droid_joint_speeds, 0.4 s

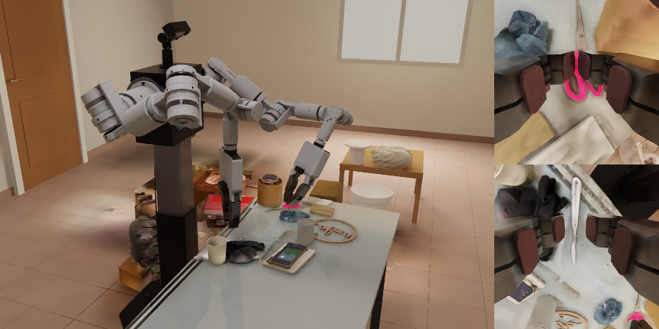R joints -150 -73 -34 105 -65 62 -147, 342 -204 80, -1 0 -100, -61 79 1, 41. L joints -142 -88 121 -45 129 -104 -70, 469 163 20, -34 -34 -88, -69 72 -1, 20. Camera 939 -1681 895, -32 88 -34, 94 34 0

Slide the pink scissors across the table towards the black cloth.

[0.00, 0.00, 0.00, 0.00, 0.00, 0.00, 0.00, 0.60, -0.05, -0.05, 0.02, 0.09, 0.02, 0.01, 0.09, 0.80]
